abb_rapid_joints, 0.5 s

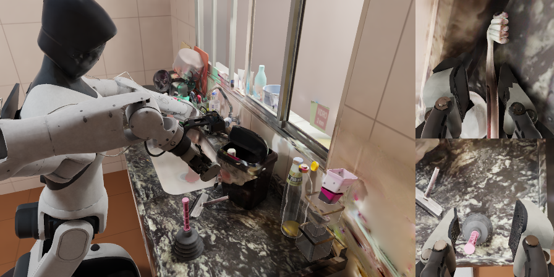R joints -44 44 70 -126 41 14 46, 369 -400 457, 67 0 -75, 0 -100 0, 51. L joints 16 -47 -6 -68 64 -4 -27, 671 310 155, 80 -3 -60, -55 -42 -72, 24. Camera 146 -1028 932, 28 82 -50, 95 -32 0
T_ROB_R: MoveAbsJ [-44.4,44.0,70.0,-125.9,41.0,13.9,46.3], vmax, fine, tool0;
T_ROB_R: g_MoveTo 51.4;
T_ROB_L: MoveAbsJ [16.3,-47.4,-5.8,-67.7,64.0,-4.4,-27.0], vmax, fine, tool0;
T_ROB_L: g_MoveTo 24.1;

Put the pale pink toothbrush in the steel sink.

T_ROB_R: g_MoveTo 52.4;
T_ROB_L: MoveAbsJ [16.3,-47.9,-5.9,-66.7,64.2,-4.6,-26.3], vmax, fine, tool0;
T_ROB_L: g_MoveTo 20.7;
